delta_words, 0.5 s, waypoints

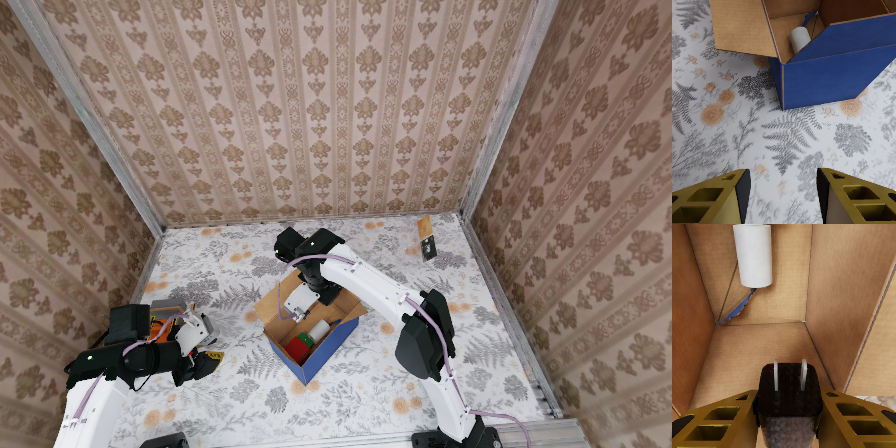R -42 714 422, 4 97 25, -75 -14 65, 30. L -280 706 271, 58 71 41, 58 0 -81, 40. Camera 896, -1 74 67, 100 1 0

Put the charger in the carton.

R right 5 down 95 away 7 tipnear 2 tipright 1 close 6 L right 0 tipaway 0
